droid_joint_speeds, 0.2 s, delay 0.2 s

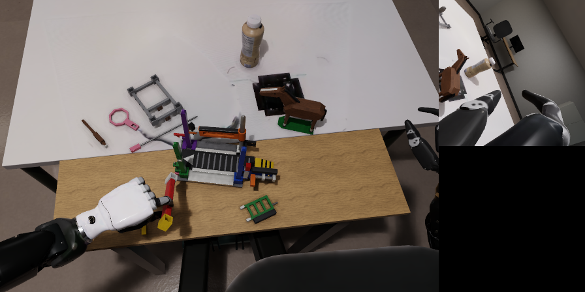R joints -6 -43 -8 -22 -9 4 -18, 428 -340 317, 85 53 -2, 25 -37 89, 26, tips -1 92 171, -1 139 178, -14 100 120, -32 100 120, -50 102 118. L joints -54 78 -84 -28 26 -6 29, 320 160 178, 12 -61 -78, 43 -68 60, 21, tips -1 101 163, -4 141 174, 7 102 116, 26 106 115, 44 111 111. Camera 117 64 872, 44 -3 -90, -8 -100 0

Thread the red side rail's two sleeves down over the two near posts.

[0.00, 0.00, 0.00, 0.00, 0.00, 0.00, 0.00, 0.70, 0.000, 0.000, 0.000, 0.000, 0.000, 0.000, 0.000, 0.000, 0.000, 0.000, 0.000, 0.000, 0.000, 0.000, 0.000, 0.02, -0.06, 0.09, -0.14, -0.60, 0.01, 0.16, 1.00, 0.000, 0.000, 0.000, 0.000, 0.000, 0.000, 0.000, 0.000, 0.000, 0.000, 0.000, 0.000, 0.000, 0.000, 0.000]
